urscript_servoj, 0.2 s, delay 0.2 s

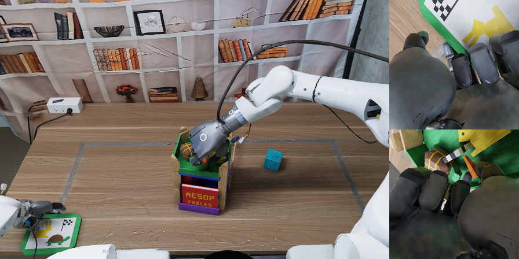R joints 36 -43 -101 -91 -51 52 -6, 481 1 205, 35 2 -94, 2 -100 -1, 12, tips -55 -154 228, -55 -174 228, -28 -136 138, -7 -141 132, 7 -152 120. L joints 81 66 -11 -101 -38 46 -3, 442 485 28, 20 -69 -70, 16 72 -67, 31, tips -65 147 221, -65 187 220, -32 148 126, -15 158 120, 5 162 111. Camera -182 47 963, 73 -2 -68, -4 -100 -1
servoj([0.6320, -0.7432, -1.7652, -1.5945, -0.8931, 0.9003, -0.1104]) # right
rq_move(224) # right
set_thumb([-0.055, -0.154, 0.228]) # right
set_index([-0.055, -0.174, 0.228]) # right
set_middle([-0.028, -0.136, 0.138]) # right
set_ring([-0.007, -0.141, 0.132]) # right
set_little([0.007, -0.152, 0.120]) # right
servoj([1.4174, 1.1438, -0.1898, -1.7551, -0.6692, 0.8064, -0.0527]) # left
rq_move(172) # left
set_thumb([-0.065, 0.147, 0.221]) # left
set_index([-0.065, 0.187, 0.220]) # left
set_middle([-0.032, 0.148, 0.126]) # left
set_ring([-0.015, 0.158, 0.120]) # left
set_little([0.005, 0.162, 0.111]) # left

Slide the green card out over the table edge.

servoj([0.6182, -0.7397, -1.7699, -1.5897, -0.9085, 0.8919, -0.1190]) # right
rq_move(238) # right
set_thumb([-0.055, -0.153, 0.228]) # right
servoj([1.4834, 1.1330, -0.2374, -1.7824, -0.6712, 0.8041, -0.0431]) # left
rq_move(166) # left
set_index([-0.064, 0.186, 0.220]) # left
set_middle([-0.032, 0.148, 0.125]) # left
